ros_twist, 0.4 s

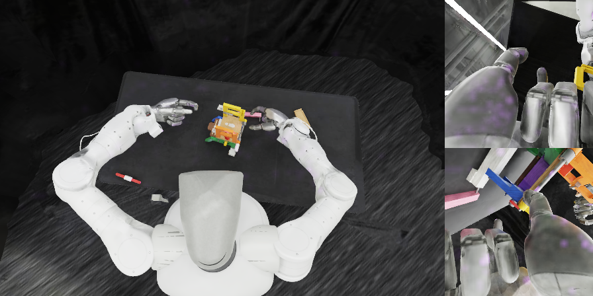R 539 -153 104, -1 79 -62, -99 9 12, 58, tips -53 -63 201, -50 -132 202, -24 -78 98, -3 -82 92, 18 -87 80. L 485 100 333, -30 -92 24, 60 -37 -71, 30, tips -45 73 197, -45 112 197, -25 75 101, -5 78 96, 15 80 86. Camera 42 -27 1288, 30 1 -96, 2 -100 -1

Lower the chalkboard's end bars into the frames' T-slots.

right_twist: {linear: {x: 0.012, y: -0.051, z: -0.007}, angular: {x: -0.13, y: 0.06, z: -0.15}}
right_gripper: {position: 0.059}
right_thumb: {thumb_x: 0.000, thumb_y: 0.000, thumb_z: 0.000}
right_index: {index_x: 0.000, index_y: 0.000, index_z: 0.000}
right_middle: {middle_x: 0.000, middle_y: 0.000, middle_z: 0.000}
right_ring: {ring_x: 0.000, ring_y: 0.000, ring_z: 0.000}
right_little: {little_x: 0.000, little_y: 0.000, little_z: 0.000}
left_twist: {linear: {x: 0.000, y: 0.000, z: 0.000}, angular: {x: 0.00, y: 0.00, z: 0.00}}
left_gripper: {position: 0.032}
left_thumb: {thumb_x: 0.000, thumb_y: 0.000, thumb_z: 0.000}
left_index: {index_x: 0.000, index_y: 0.000, index_z: 0.000}
left_middle: {middle_x: 0.000, middle_y: 0.000, middle_z: 0.000}
left_ring: {ring_x: 0.000, ring_y: 0.000, ring_z: 0.000}
left_little: {little_x: 0.000, little_y: 0.000, little_z: 0.000}
